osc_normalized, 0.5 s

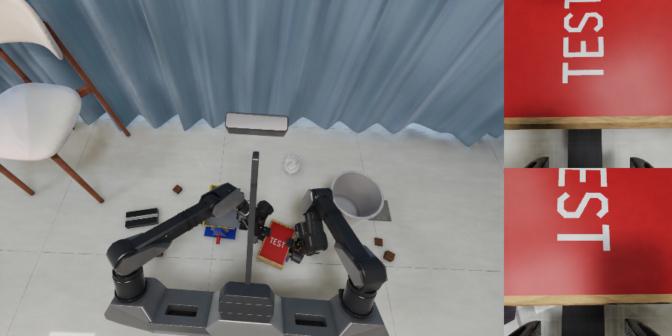R 151 -212 35, 8 22 -97, 94 -33 1, 56. L 207 -50 52, -8 -19 -98, -94 35 1, 56. Camera -122 -13 1284, 49 1 -87, 6 -100 2

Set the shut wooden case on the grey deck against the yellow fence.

[-0.005, 0.001, 0.000, -0.002, -0.006, 0.001, -0.16, -0.003, -0.027, -0.089, 0.000, 0.000, 0.000, -0.16]
